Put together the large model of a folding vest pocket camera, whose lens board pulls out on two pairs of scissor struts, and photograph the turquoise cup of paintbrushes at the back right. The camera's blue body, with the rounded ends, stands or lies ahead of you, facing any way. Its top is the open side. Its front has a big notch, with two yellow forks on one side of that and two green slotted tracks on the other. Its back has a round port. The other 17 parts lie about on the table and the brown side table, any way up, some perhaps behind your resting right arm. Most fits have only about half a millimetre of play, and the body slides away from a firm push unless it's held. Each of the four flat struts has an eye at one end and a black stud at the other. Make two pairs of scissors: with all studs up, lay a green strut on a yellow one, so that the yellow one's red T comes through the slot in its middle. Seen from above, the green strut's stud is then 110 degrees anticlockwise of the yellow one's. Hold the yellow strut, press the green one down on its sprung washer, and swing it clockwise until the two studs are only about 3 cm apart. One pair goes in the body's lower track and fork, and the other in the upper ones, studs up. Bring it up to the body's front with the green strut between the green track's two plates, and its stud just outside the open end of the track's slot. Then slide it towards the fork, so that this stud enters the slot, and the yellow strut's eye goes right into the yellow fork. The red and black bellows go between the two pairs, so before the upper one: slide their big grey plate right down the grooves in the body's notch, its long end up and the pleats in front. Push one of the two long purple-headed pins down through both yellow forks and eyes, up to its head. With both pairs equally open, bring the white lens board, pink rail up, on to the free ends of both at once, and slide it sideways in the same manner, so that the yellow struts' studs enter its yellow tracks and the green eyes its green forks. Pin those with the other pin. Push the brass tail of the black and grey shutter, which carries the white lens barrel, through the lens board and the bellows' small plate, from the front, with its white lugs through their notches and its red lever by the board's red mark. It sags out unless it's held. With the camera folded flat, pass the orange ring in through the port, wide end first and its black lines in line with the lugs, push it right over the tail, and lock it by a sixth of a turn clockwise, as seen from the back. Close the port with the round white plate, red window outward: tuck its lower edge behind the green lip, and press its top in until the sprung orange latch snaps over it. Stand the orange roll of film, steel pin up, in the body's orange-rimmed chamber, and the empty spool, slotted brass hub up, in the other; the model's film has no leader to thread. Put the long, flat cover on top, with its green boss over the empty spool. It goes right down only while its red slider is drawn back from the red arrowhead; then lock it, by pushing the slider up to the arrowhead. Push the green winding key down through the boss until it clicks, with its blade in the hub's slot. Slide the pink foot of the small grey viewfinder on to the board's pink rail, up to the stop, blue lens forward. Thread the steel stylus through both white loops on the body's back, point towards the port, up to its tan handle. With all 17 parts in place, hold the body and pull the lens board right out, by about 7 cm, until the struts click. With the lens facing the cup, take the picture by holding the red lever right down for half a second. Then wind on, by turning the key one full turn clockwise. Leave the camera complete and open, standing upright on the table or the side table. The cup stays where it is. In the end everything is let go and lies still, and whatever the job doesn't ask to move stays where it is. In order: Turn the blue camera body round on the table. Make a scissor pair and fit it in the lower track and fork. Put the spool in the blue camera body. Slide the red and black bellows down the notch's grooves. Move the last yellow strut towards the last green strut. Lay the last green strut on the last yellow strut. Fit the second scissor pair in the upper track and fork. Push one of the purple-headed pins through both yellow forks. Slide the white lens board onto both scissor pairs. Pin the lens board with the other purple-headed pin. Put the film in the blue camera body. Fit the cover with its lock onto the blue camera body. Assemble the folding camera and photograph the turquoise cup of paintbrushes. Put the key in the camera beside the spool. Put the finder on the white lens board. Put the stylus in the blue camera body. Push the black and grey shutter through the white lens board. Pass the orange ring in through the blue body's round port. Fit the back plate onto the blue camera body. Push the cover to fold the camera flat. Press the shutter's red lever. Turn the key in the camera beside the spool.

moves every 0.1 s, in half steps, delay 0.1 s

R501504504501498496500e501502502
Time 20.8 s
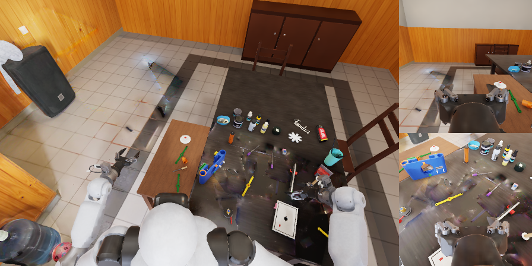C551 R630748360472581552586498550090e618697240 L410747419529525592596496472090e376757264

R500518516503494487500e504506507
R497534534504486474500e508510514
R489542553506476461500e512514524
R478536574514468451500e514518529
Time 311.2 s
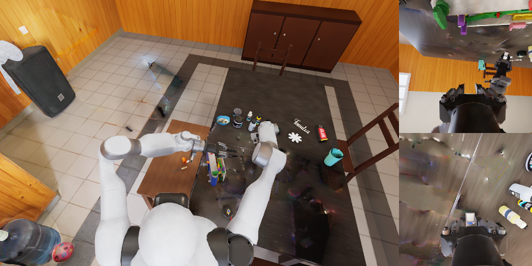C551 R622779452527591531488471595024e578667354 L562729399596527495503508600028e419668362

R290462487477492547490e468478504
R298450481479488545490e470480504
R316442478482484540490e472482503
R338438473483482536490e476482502
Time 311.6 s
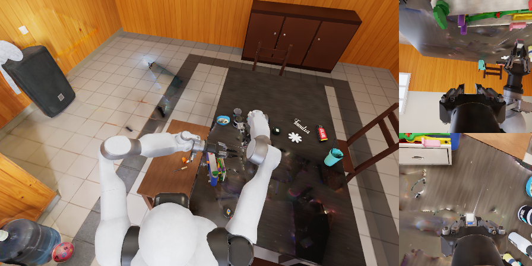C551 R580772448493599515491484598023e571663355 L562729399596527495503508600028e419668362

R358440473485482531490e478486502
R384444475488482526490e480488501
R407452477491484521490e484490500
R436464484495488514490e487492499
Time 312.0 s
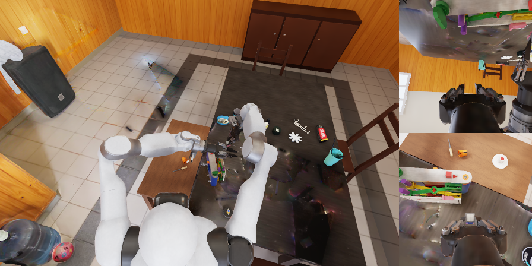C551 R553761441471596502481492598023e567660355 L562729399596527495503508600028e419668362

R463476491498494507490e494494500
R482488496e496498499
R491496498
R494498500
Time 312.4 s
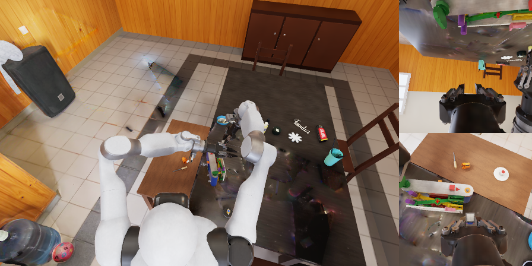C551 R547757440467594499478493597023e566659355 L562729399596527495503508600028e419668362

R496498499
R496498499
R496498499
R496498499
hold
R490508486495504512490e516510500
R476520463483516531490e548528495
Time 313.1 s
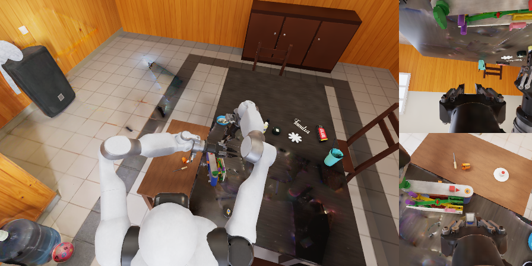C551 R546757439465594499478493597023e567660355 L562729399596527495503508600028e419668362

R481524458481520536490e559536495
R491516475489510520490e532522498
R495504495
hold
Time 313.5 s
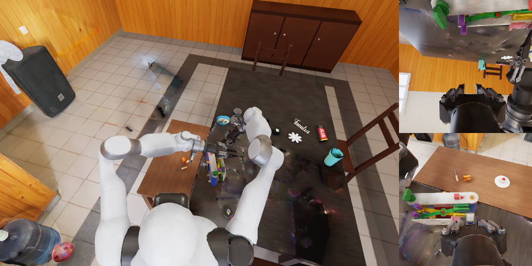C551 R543759434449586495488499599024e574664354 L562729399596527495503508600028e419668362

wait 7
R501500496
R502500491501500502490
R501498489
R504496491
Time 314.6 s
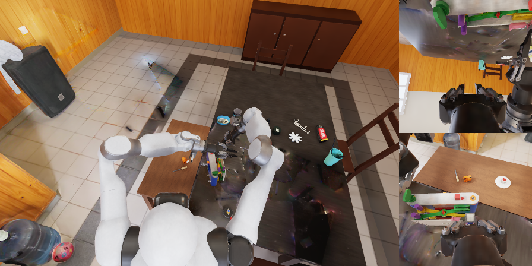C551 R542760433449586494488499599024e574663354 L562729399596527495503508600028e419668362

R501494496
R501496498
hold
R500496500
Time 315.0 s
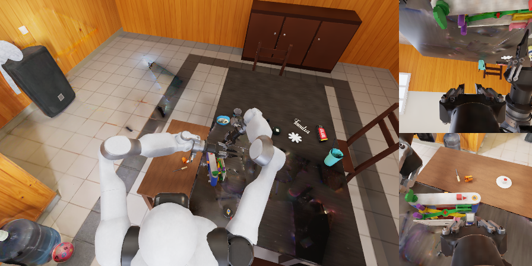C551 R543760432449586494488499599024e575662353 L562729399596527495503508600028e419668362

R502496499
hold
R501498496
R500498492
R501500489
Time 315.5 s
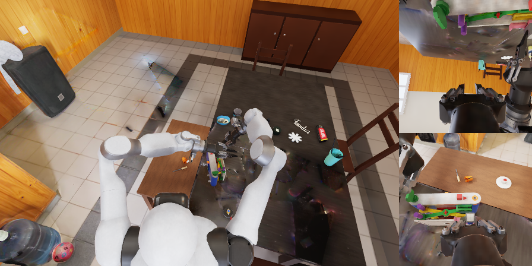C551 R543759431448586495488499599024e576662353 L562729399596527495503508600028e419668362

R501500489
R501500489
R501502489
R501502489
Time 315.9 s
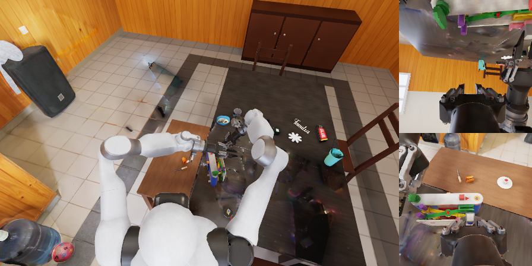C551 R543759430448585495488498599024e577660351 L562729399596527495503508600028e419668362

R501502487
R501502489
R501502489
R503502489
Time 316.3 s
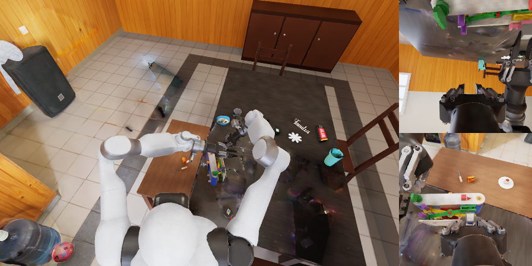C551 R543759428448585495488498599024e577659350 L562729399596527495503508600028e419668362

R503502487
R503502487
R501502487
R501502489
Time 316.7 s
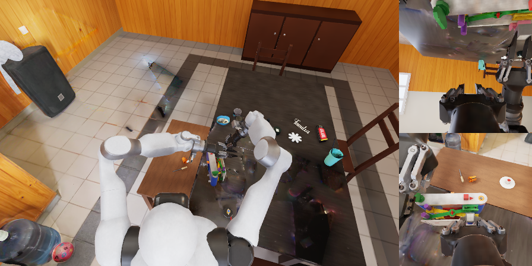C551 R543759426448585495488498599024e578657349 L562729399596527495503508600028e419668362

R501502489
R503502487
R503502487
R502502491
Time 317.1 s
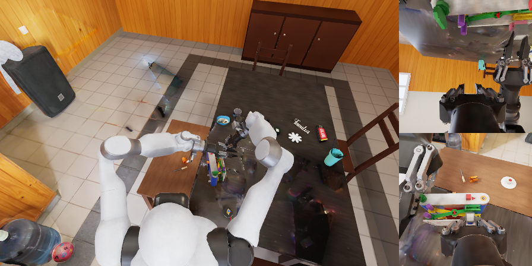C551 R543759424448585495488498599024e579656348 L562729399596527495503508600028e419668362

hold
hold
hold
L476504519505496503500e488492493
L410510565514488515500e454468475
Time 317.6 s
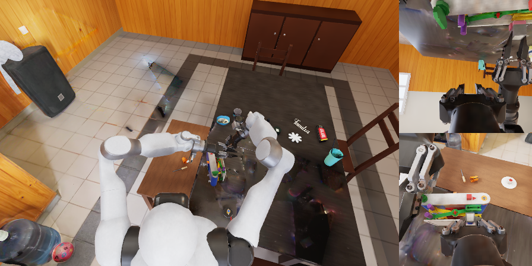C551 R544759424448585495488498599024e579656347 L561729399596528495503507600028e417666360

L318512625526474528500e414440448
L234502661534462536500e383422417
L321498599521476523500e425450441
L295490585518472522500e419458426
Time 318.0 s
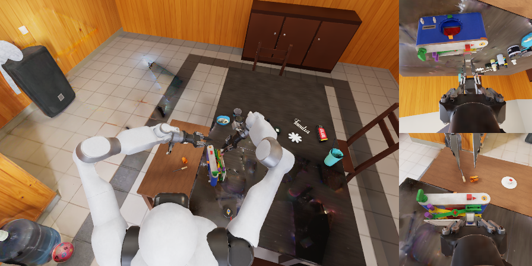C551 R544759424448585495488498599024e579655347 L525730423588543518485489598028e401657350

L219488587522464529500e391456392
L278482575515468519500e415470415
L306486535510474516500e431484417
L283492518511472518500e420492401
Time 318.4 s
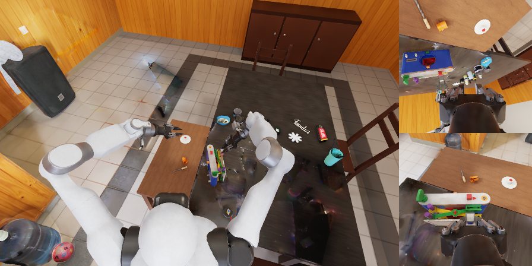C551 R544759424448585495488498599024e579655347 L481728437575552540469474591028e384651334

L269492520510466514500e417504396
L371504497504480507500e452506436
L453502496502492501500e483502474
L491502496
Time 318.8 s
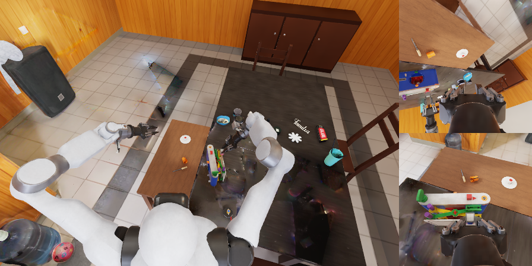C551 R544759424448585495488498599024e579655347 L447727439563555555456467583028e372651319

hold
hold
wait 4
R500500500500500500514
R501498502500500500514
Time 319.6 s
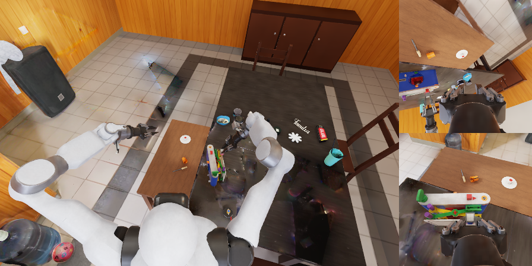C551 R544759424448585495488498599024e579656347 L446727439563555555456466583028e372651318

R501498502500500500512
R498494509
R515464510
R533434514
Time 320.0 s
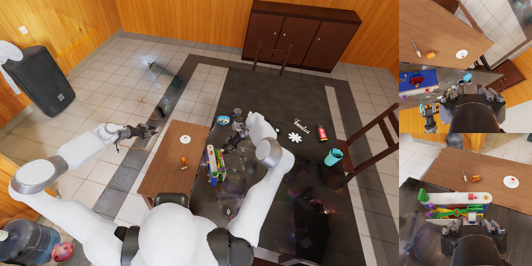C551 R544759422449586493487500599036e579655347 L446727439563555555456466583028e372651318

R527446516
R508478514
R495496505
R495496505
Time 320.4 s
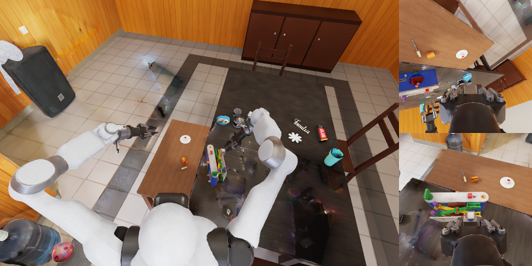C551 R549752424449586494487499599036e580654346 L446727439563555555456466583028e372651318

R497496505
R497496505
R497496505
R497496505
R499498504
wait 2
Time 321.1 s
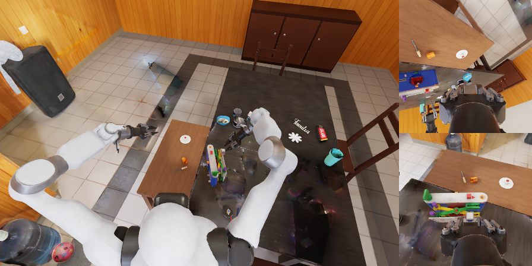C551 R548751424448586495488499599036e580654346 L446727439563555555456466583028e372651318

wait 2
R433512497501492498500e474494511
R309538480502474491500e421484531
R269548457499466490500e402484536
R366530461497478497500e443492519
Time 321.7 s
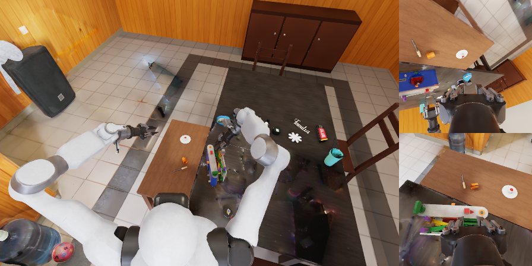C551 R526756423453588492478497598036e573652348 L446727439563555555456466583028e372651318

R479512485
R508500500
hold
hold
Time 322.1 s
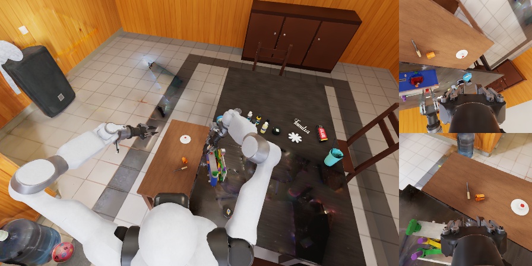C551 R516758420454588488473499596036e566653352 L446727439563555555456466583028e372651318

hold
R472536497502498499500e489514513
R399614487504490501500e463548541
R335678455503484503500e442582563
R349654436499484504500e449576551
R429570459499492502500e479538522
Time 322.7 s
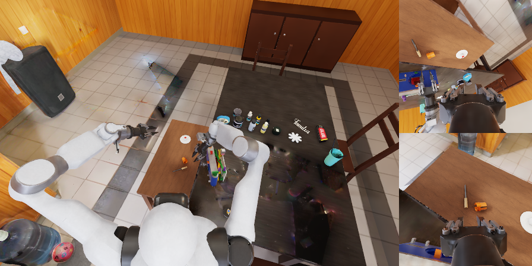C551 R495781417454588489467494594036e560661358 L446727439563555555456466583028e372651318

R484512494
hold
hold
hold
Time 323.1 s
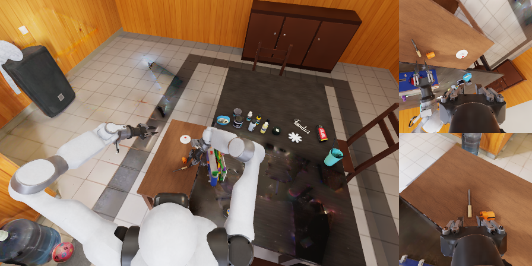C551 R490786414453588488465494593036e558665360 L446727439563555555456466583028e372651318

R496506501500500500487
R494510500502500501487
R493514498502500501491
R494512491e521520503
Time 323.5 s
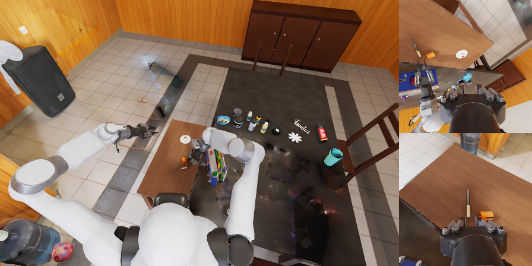C551 R489787414453587489465493593025e558666360 L446727439563555555456466583028e372651318

R494512493e526524504
R490510494
R490508494
R495510497
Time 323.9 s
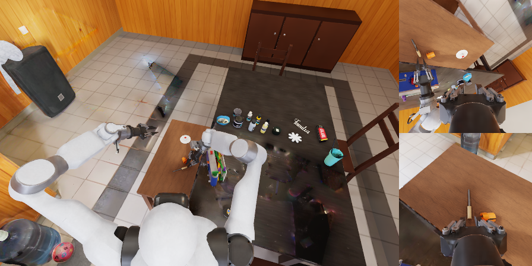C551 R488789413453587489465493593024e561669361 L446727439563555555456466583028e372651318

R495510497e513518503
R495510497e518522504
R493508498
R493508498
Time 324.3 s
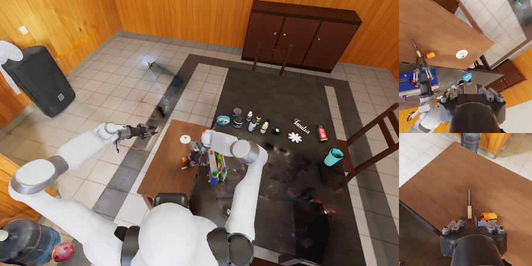C551 R488791413453587489465493593024e563671361 L446727439563555555456466583028e372651318

R495510497
R493510498
R493510498e511520503
R496506499e515520502
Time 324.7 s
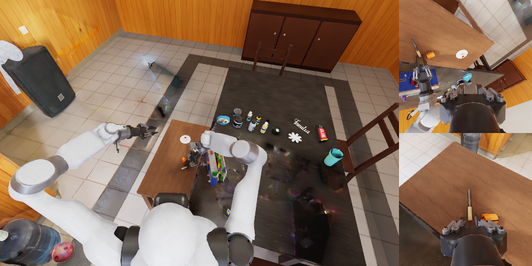C551 R487792413453587489465493593024e563673362 L446727439563555555456466583028e372651318

R496502499
hold
hold
hold
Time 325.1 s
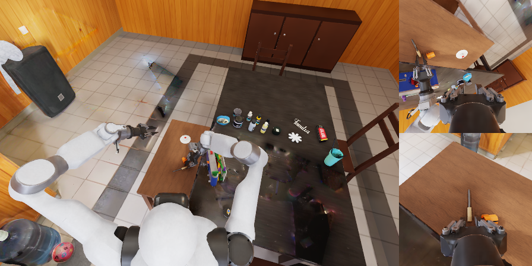C551 R486793413452587489465493593024e564675362 L446727439563555555456466583028e372651318

R499502498500500500476
R499504498500500500476
R499504498500500500486
R499502498500500500491
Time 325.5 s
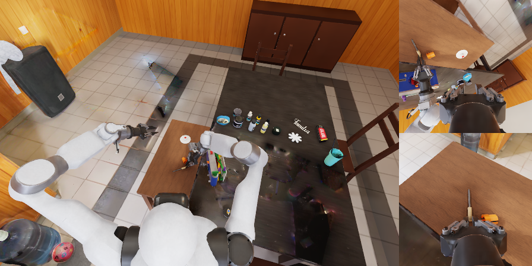C551 R486793413453587489465493593010e564674362 L446727439563555555456466583028e372651318

R499502498500500500491
R499502498500500500491
hold
R499466498
R500430500
R498440507
R498476507
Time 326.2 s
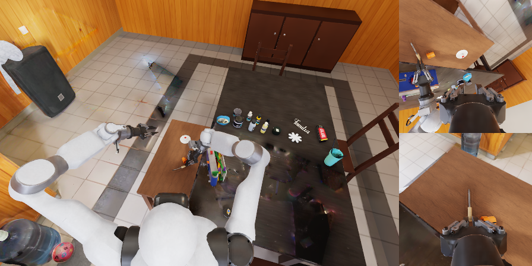C551 R486786413453587489465493593010e565671361 L446727439563555555456466583028e372651318

hold
hold
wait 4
L547514473492508500500e512494513
L662552391468530502500e541482545
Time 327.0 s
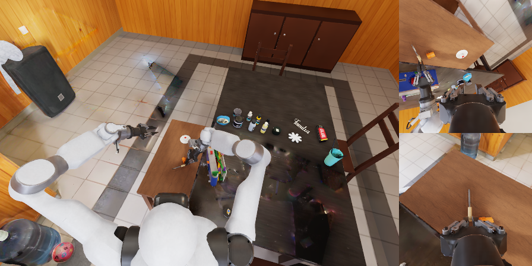C551 R486784413452587489465493593010e566670360 L447727438563555555456467584028e373650319

L785594263438558506500e580474582
L706566317455544503500e559484559
L691570245446550508500e571492566
L616550320459532509500e547496545
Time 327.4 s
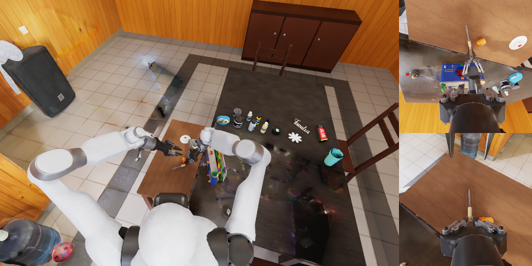C551 R486784413452587489465493593010e566670360 L488741403571569514483497599028e385647330

L639550211445554512500e575498563
L604540173435554519500e584506567
L571524254456544512500e562504548
L522506372479522506500e531506523
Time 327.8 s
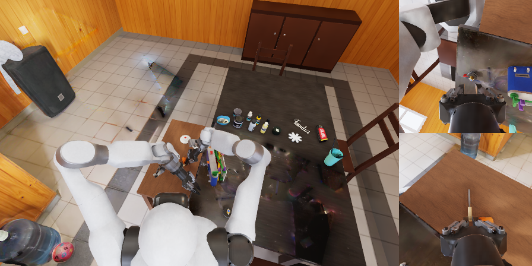C551 R486784413452587489465493593010e566670360 L511750348560571464514535593028e398647341

L508500444491508504500e513502509
L503500466494506502500
hold
hold
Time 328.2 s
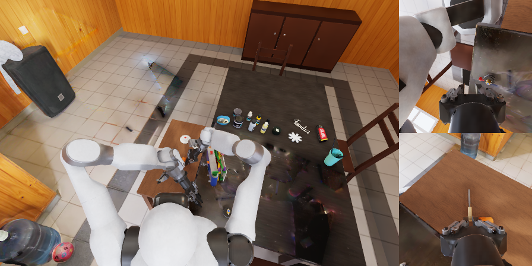C551 R486784413452587489465493593010e566670360 L513751336556570455519541589028e401647344

hold
hold
R507494496500502500491e505490495
R526478483498508499491e516466481
R552456463494516500491e529434461
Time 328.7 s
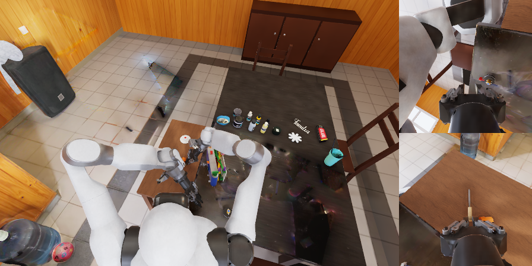C551 R487783412452587489466493594010e567667358 L513751336556570455520542589028e401647344

R576440445490524501491e540410440
R590432427486534502491e547396419
R590428410483542505491e552396399
R581428398480546509491e553404387
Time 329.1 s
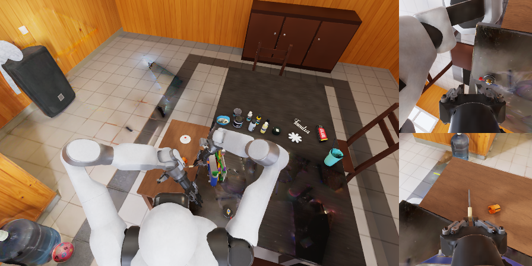C551 R502770402448585493487500599010e575650345 L513751336556569455520542589028e401647344

R565432392479548514491e553418380
R545440395480548518491e547436382
R525450407482542519491e540454394
R511464425486530516491e530470418
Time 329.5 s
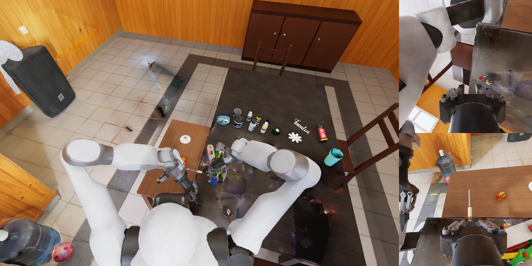C551 R513756384438578502521514597010e584635324 L513751336556569455520542589028e401647344

R502478452490518511491e518484450
R500492477497508503491e508494477
R500500492
R499502496
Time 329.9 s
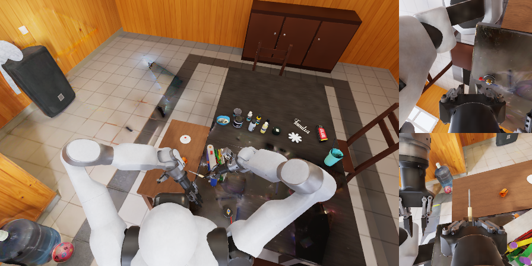C551 R514751376433574505531521593010e588632313 L513751336556569455520542589028e401647344

hold
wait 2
R502508499497508505491e513510501
R513526501490528517491e539528498
R526552495480554528491e570554490
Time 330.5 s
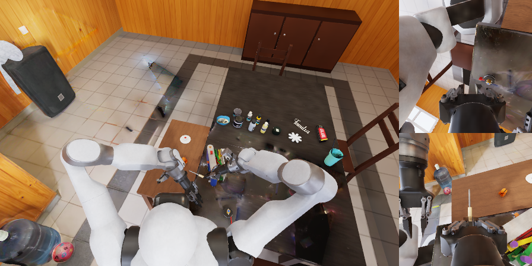C551 R515753376432572508535523591010e591634313 L513751336556569455520542589028e401647344

R541580483467574533491e590576480
R546600463458584536491e598594472
R547616442451586534491e592602463
R535614422447578528491e579598461
